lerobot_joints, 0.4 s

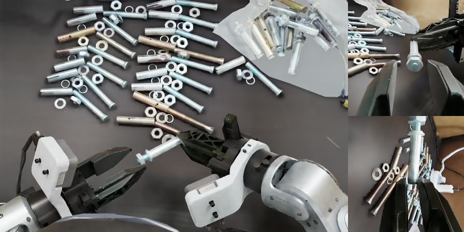R joints -24 -30 17 -6 -40 -29 43, 272 -17 88, 39 78 -49, 49 27 82, 10. L joints 0 49 -25 -21 -54 1 -20, 235 49 97, 60 -78 -14, -69 -60 40, 30. Camera 85 -19 759, 31 3 -95, 9 -100 0
{"right_j1.pos": -24.2, "right_j2.pos": -29.9, "right_j3.pos": 16.9, "right_j4.pos": -6.2, "right_j5.pos": -40.4, "right_j6.pos": -28.9, "right_j7.pos": 42.5, "right_grip.pos": 13, "left_j1.pos": -0.3, "left_j2.pos": 48.9, "left_j3.pos": -24.9, "left_j4.pos": -21.0, "left_j5.pos": -54.0, "left_j6.pos": 0.8, "left_j7.pos": -19.8, "left_grip.pos": 37}

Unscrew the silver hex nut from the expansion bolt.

{"right_j1.pos": -24.4, "right_j2.pos": -29.7, "right_j3.pos": 17.1, "right_j4.pos": -6.3, "right_j5.pos": -40.1, "right_j6.pos": -29.4, "right_j7.pos": 42.4, "right_grip.pos": 0, "left_j1.pos": -2.0, "left_j2.pos": 48.7, "left_j3.pos": -27.2, "left_j4.pos": -13.1, "left_j5.pos": 3.7, "left_j6.pos": -23.8, "left_j7.pos": -10.1, "left_grip.pos": 36}
